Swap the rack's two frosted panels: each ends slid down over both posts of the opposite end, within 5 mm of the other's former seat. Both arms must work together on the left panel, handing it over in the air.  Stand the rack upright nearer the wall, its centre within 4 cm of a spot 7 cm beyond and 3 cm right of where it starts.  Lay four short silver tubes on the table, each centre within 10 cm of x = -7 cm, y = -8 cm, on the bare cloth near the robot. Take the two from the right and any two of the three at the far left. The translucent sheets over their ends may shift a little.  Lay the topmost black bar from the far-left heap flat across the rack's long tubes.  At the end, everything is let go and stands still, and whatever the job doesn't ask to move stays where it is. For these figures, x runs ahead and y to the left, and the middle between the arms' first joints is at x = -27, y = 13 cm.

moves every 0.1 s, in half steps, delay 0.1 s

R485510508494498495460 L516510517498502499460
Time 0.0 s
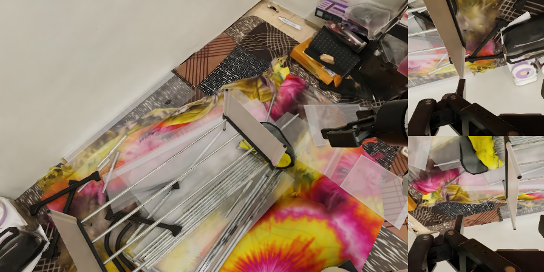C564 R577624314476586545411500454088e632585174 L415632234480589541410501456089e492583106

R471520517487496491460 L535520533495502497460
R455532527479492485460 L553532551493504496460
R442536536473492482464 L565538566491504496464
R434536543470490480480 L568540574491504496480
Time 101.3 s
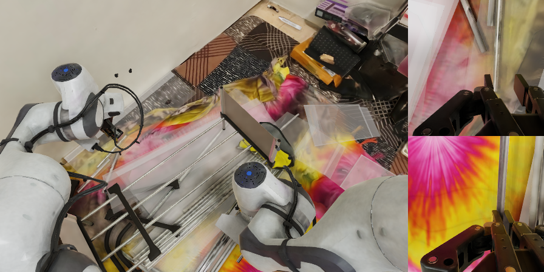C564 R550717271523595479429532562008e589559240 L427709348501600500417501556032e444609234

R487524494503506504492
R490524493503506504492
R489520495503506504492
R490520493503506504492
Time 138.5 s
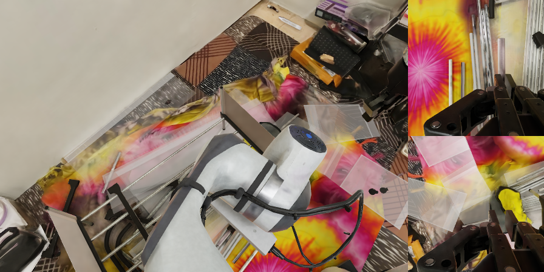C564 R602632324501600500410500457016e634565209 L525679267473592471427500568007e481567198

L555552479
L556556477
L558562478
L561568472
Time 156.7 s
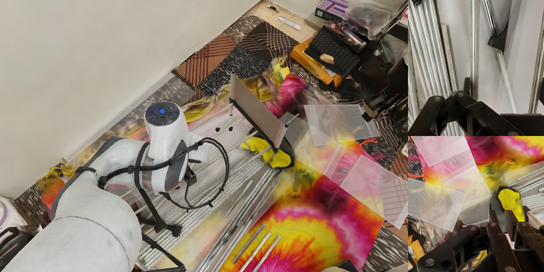C564 R602632324501600500410500457016e634565209 L489700314504600498443504582077e466575213

L500530500
L500500500
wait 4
L500500500500500500514
L500500500500500500512
L500500500500500500512
L501500498500500500508
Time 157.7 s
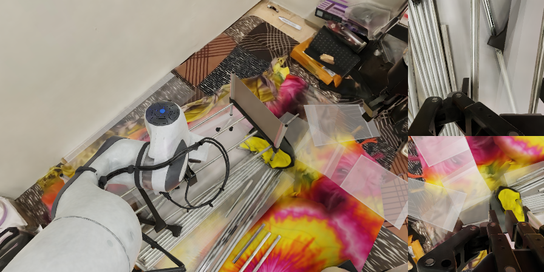C564 R602632324501600500410500457016e634565209 L489700314504600498443504582089e467576213

L500488496
L500474496
L499458493
L499446488
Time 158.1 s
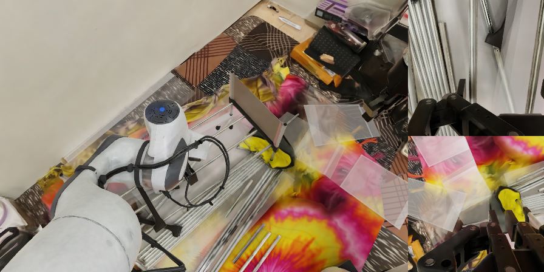C564 R602632324501600500410500457016e634565209 L489698315504600499443503582088e467575212

L508422479497500501460
L516406472497498501460
L542424456497494501460
L565452441500492500460
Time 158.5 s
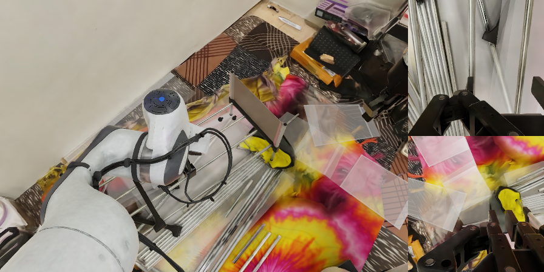C564 R602632324501600500410500457016e634565209 L490687315502600500442501581055e468572208

L581480427500490500468
L566500430498492499474
L563506428499490502487
L559504431502490501500
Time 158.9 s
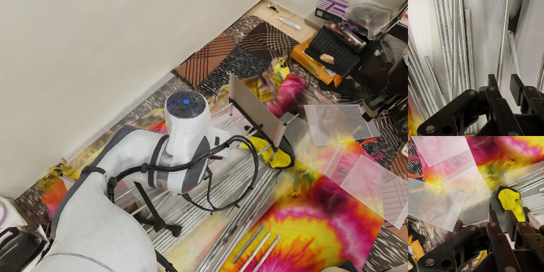C564 R602632324501600500410500457016e634565209 L502684308501600500438501579022e471569203

L565504428504488502500
L552500437503492504500
L553500435504492504500
L555498434504490504500
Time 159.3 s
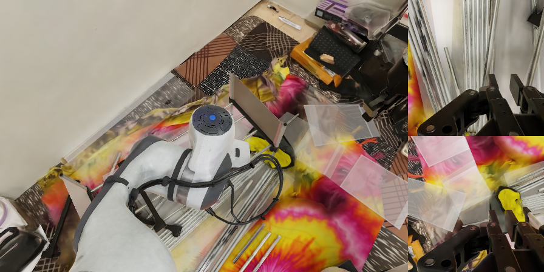C564 R602632324501600500410500457016e634565209 L512685302500600501434500575022e474567200

L562500430504490504500
L548500439503492504500
L546514440504490504500
L545530442506488505500
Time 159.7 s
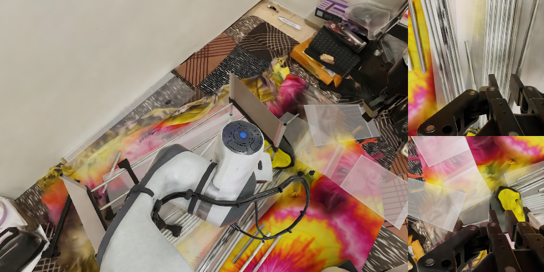C564 R602632324501600500410500457016e634565209 L522685295498600502430497571022e477566198

L550544440506486505500
L537538449504490504500
L521550462503492504500
L507560477501492503500
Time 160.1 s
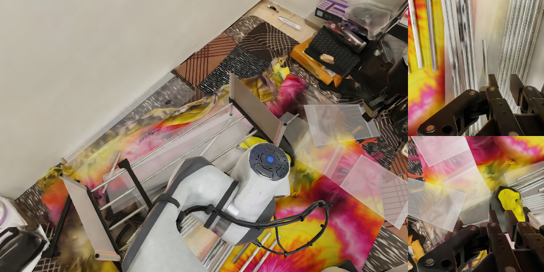C564 R602632324501600500410500457016e634565209 L529690288495600505426493567022e479566197

L501570485502492501500
L500572487502492501500
L502564487502494501500
L501544489
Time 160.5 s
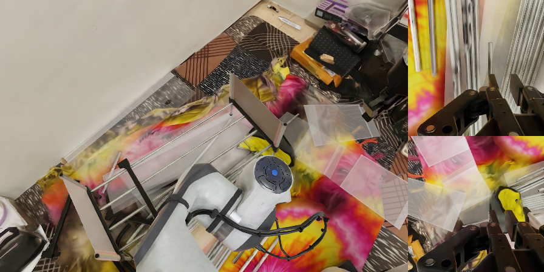C564 R602632324501600500410500457016e634565209 L529699288493600506423491563022e480568200

L498534490
L496528491500498500500
L495526493
L496528491500496500500
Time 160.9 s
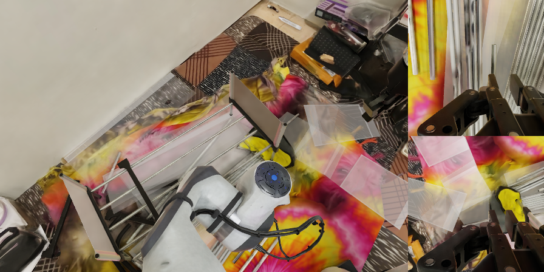C564 R602632324501600500410500457016e634565209 L530702287493600506422491562022e481570203

L497530492
L498532490
L498530490
L497524492
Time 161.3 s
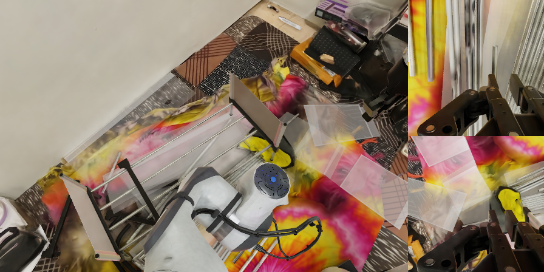C564 R602632324501600500410500457016e634565209 L530705287492600506422490561022e482571204

L497516492
L497512492
L497508492
L497508492
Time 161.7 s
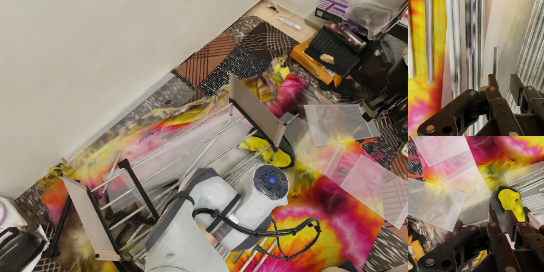C564 R602632324501600500410500457016e634565209 L530706287493600506422491561022e482571205

L496508494
L496508494
L496508494
L497508492
L497508492
L497508492
L497508492
L497508492
L497508492
L496506494
L497502496
hold
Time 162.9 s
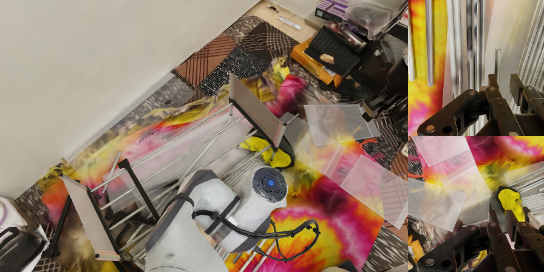C564 R602632324501600500410500457016e634565209 L529707286493600506422491561022e482571205

hold
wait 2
L496516503
L494536504
L491552504
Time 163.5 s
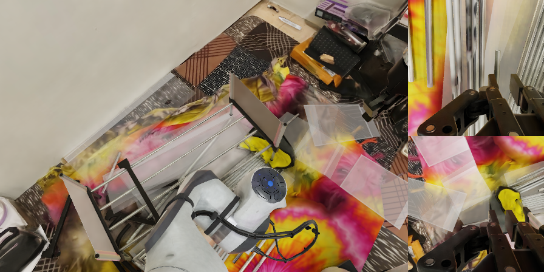C564 R602632324501600500410500457016e634565209 L529708287492600506422490561022e482572206

L492560503
L494554504
L498546504
L500534504
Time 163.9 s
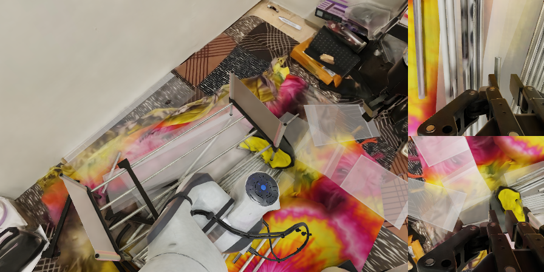C564 R602632324501600500410500457016e634565209 L527716286493600506422491562022e482574209

L502522505
L504518506
L503518508
L503518508
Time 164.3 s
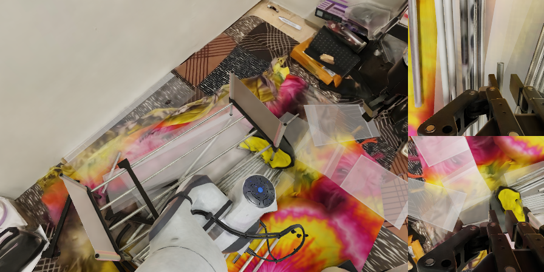C564 R602632324501600500410500457016e634565209 L527719286493600506422491562022e483576211

L503518508
L504518509
L504516509
L504516511
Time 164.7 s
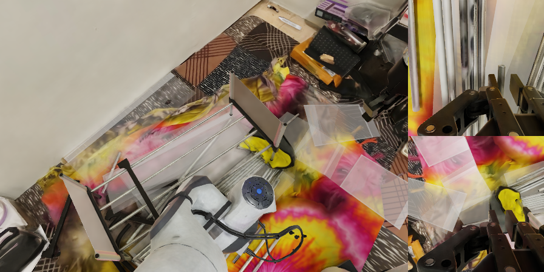C564 R602632324501600500410500457016e634565209 L527721286493600506422491562022e483577212

L504512511
L504508511
L505506512
L505504512
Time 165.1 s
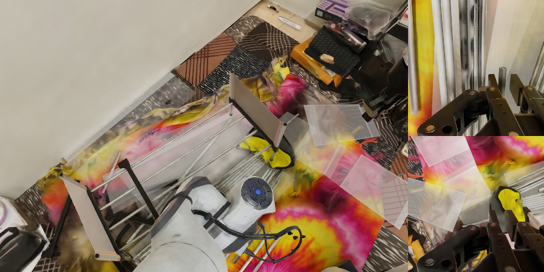C564 R602632324501600500410500457016e634565209 L526722286493600506422491562022e483577212

L505504512
L505504512
L505504512
L504506509
L504506506
L501504503
hold
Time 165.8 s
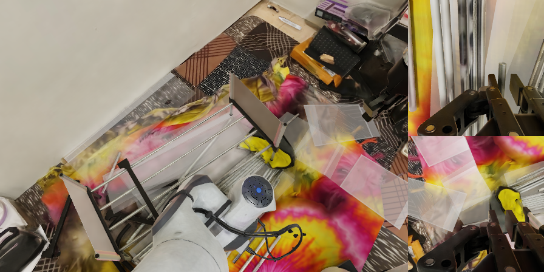C564 R602632324501600500410500457016e634565209 L527722288493600506422491561022e484578213

hold
hold
L498502499499498502478
L498504499499498502478
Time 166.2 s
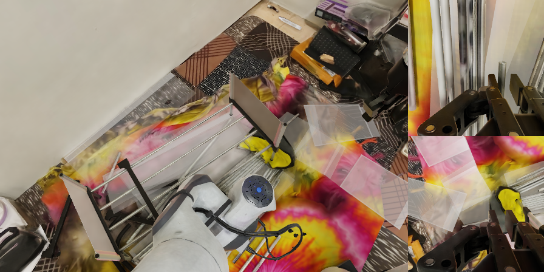C564 R602632324501600500410500457016e634565209 L527722288493600506422491561021e484578213

L498504499499500502479
L497502496499500502492
L497502496499500502492
L497502496499500502492
L500492496
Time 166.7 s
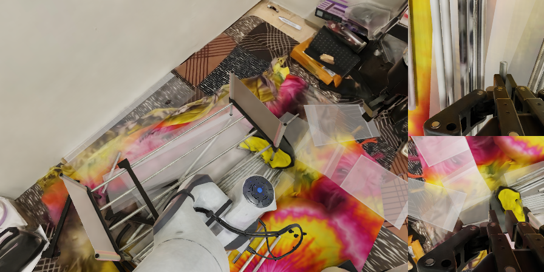C564 R602632324501600500410500457016e634565209 L527722288493600506421490561008e484578213

L501480494
L504464491
L509450487
L514430480
L521416472
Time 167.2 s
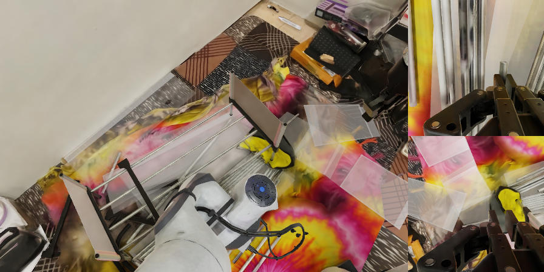C564 R602632324501600500410500457016e634565209 L529720288492599507422489562008e484577212

L521414468
L518418464
L510440467
L503462468
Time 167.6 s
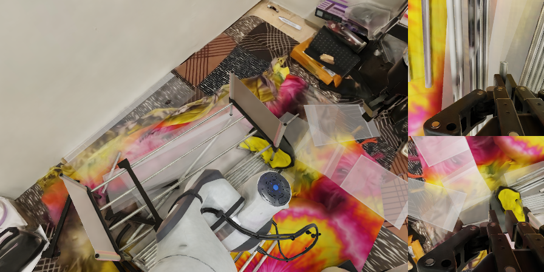C564 R602632324501600500410500457016e634565209 L532710288491599508422488562008e484573207

L497480470
L495488470495498497492
L495488470495498497492
L496486473495498497492
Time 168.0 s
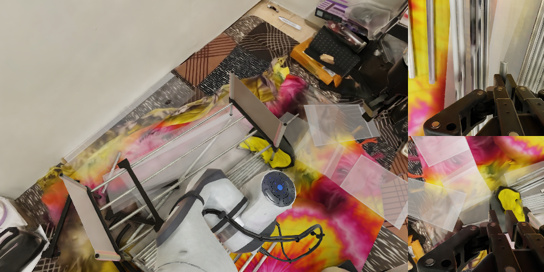C564 R602632324501600500410500457016e634565209 L532709287491599508422488562008e484572206

L496486473495498497492
L496486473495498497492
L497486474495498497492
L497486474
L496486478
L495486479
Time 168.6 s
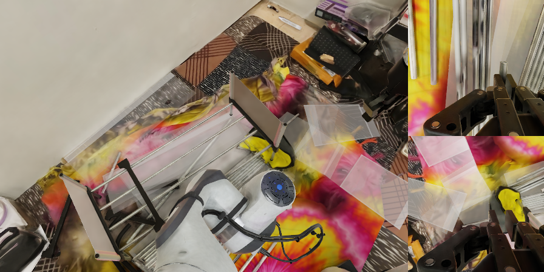C564 R602632324501600500410500457016e634565209 L532709286491599507421489561008e484572206

L496486480
L495486484
L496488489
L496492494
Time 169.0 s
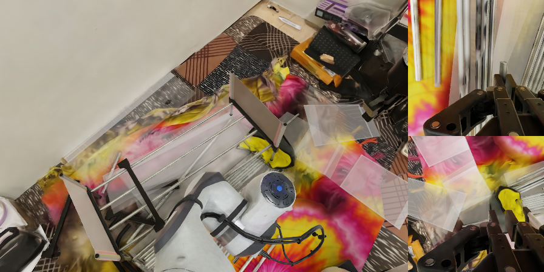C564 R602632324501600500410500457016e634565209 L532708284491599506421489560008e483571204

L497496496
L497498496
L497498496
hold
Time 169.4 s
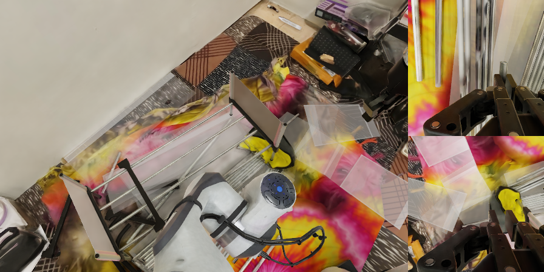C564 R602632324501600500410500457016e634565209 L532708284491599506421490561008e483571204

hold
hold
hold
hold
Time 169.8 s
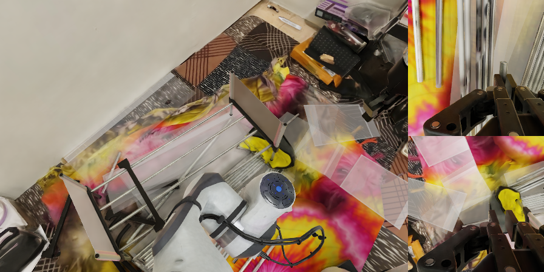C564 R602632324501600500410500457016e634565209 L532707284492600506421490561008e483571204

hold
hold
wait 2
L511502479
L520504456499502497492
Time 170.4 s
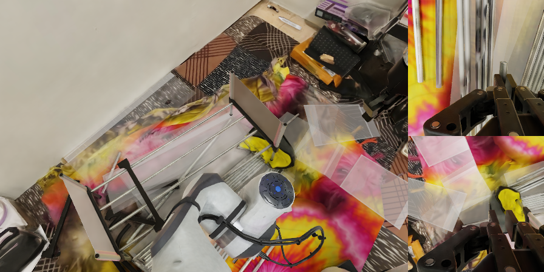C564 R602632324501600500410500457016e634565209 L532707283492600506422490561008e483570203

L530504430497502496492
L538502416498502495492
L540500411501502494492
L529498438
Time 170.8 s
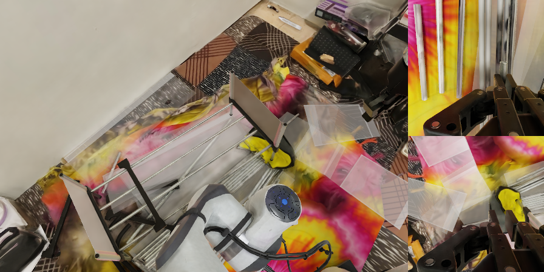C564 R602632324501600500410500457016e634565209 L537708272494600502423494564008e483569200

L530498437503500495492
L533498434
L539500423501500494492
L533500438
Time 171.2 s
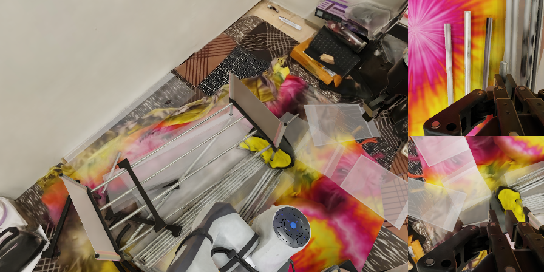C564 R602632324501600500410500457016e634565209 L540709261495600501424496565008e484566195

L535498435503500495492
L536498433503498495492
L541498422501500494492
L536496437503498495492
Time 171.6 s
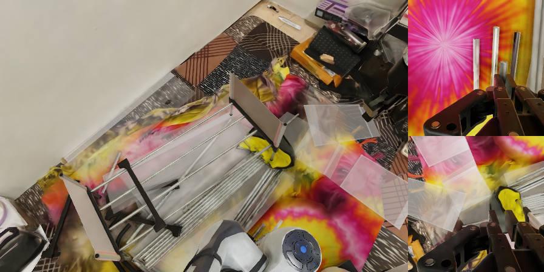C564 R602632324501600500410500457016e634565209 L545709250497600499426498567008e484565192

L533514443503498495492
L532526449503498495492
L531536451503498495492
L529532465503498495492
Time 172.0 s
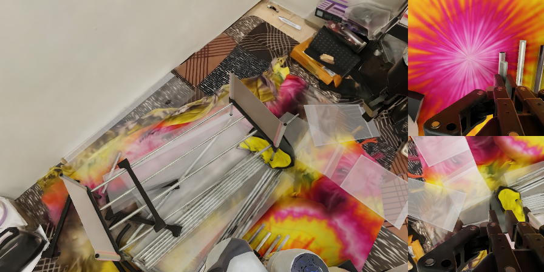C564 R602632324501600500410500457016e634565209 L548712241498600499426499568008e485564189

L525538481
L521544497
L519548507
L517550511
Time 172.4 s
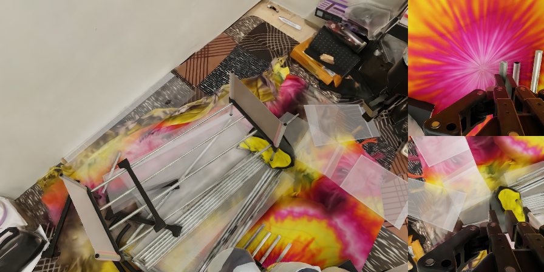C564 R602632324501600500410500457016e634565209 L549715238499600499426500568008e487565190

L517542511
L520538510
L521534513
L522532513
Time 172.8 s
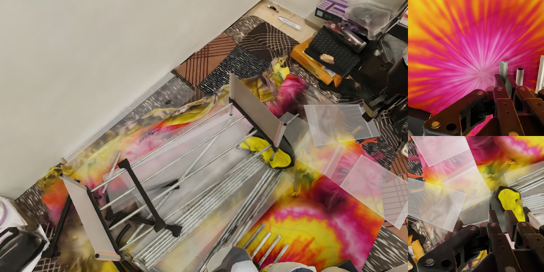C564 R602632324501600500410500457016e634565209 L548719237499600499426500567008e488567194

L522528513
L522528513
L523526516
L523524516
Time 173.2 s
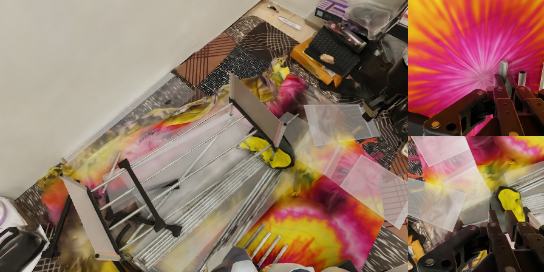C564 R602632324501600500410500457016e634565209 L548721237499600499426500567008e489567195

L523520516
L523518516
L523516516
L523516516
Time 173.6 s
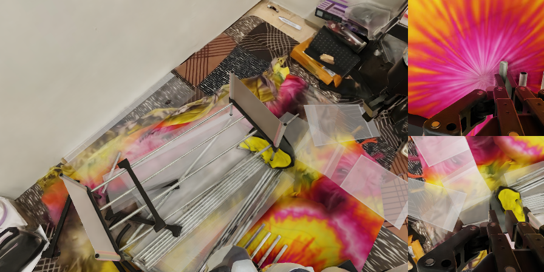C564 R602632324501600500410500457016e634565209 L548722237499600499426500567008e489568196

L523516516
L521516513
L514514507
L507508504
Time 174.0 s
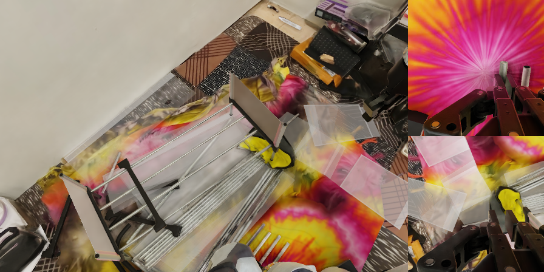C564 R602632324501600500410500457016e634565209 L551723239500600500426500567008e490569197

hold
hold
L496498498
L496498498
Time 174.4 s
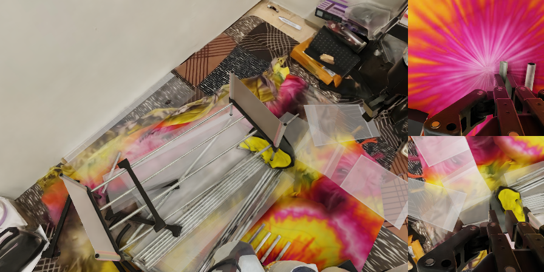C564 R602632324501600500410500457016e634565209 L551724239500600500426500567008e491570199

L496498498
L496498498
L496498498
L496498498
L496498498
L496498498
L496498498
L496498498
L496498498
L496498498
L496498498
L496498498
L496498498
L496498498
L496498498500500500514
L496498498500500500512
L496498498500500500512
L496496498
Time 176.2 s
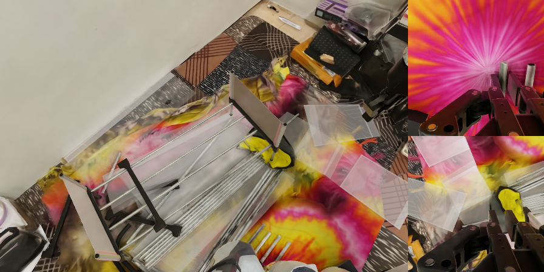C564 R602632324501600500410500457016e634565209 L551724239500600500426500567020e491570198

L497470501
L497446501
L479408498500496500500
L456376494497492501500
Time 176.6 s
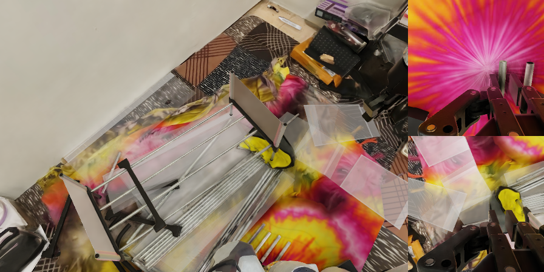C564 R602632324501600500410500457016e634565209 L552721239501600500425501566020e489568194

L428382488496488503500
L404400486496486503500
L396424479496486504500
L420452480496490503500
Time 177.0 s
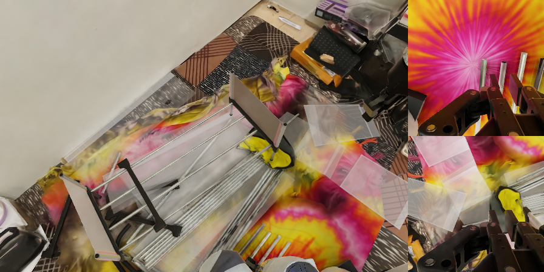C564 R602632324501600500410500457016e634565209 L541706239499600498420501560020e483561181

L428460479495490502500
L429462480494488499500
L420458482492486498500
L434462489495488497500
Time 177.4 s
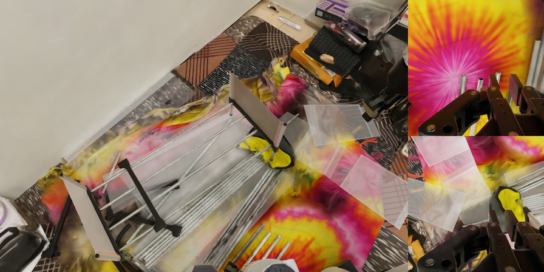C564 R602632324501600500410500457016e634565209 L530702237498600496416500554020e479558170

L429458489496488498500
L428454487495486497500
L420452482494486499500
L437458487495490497500
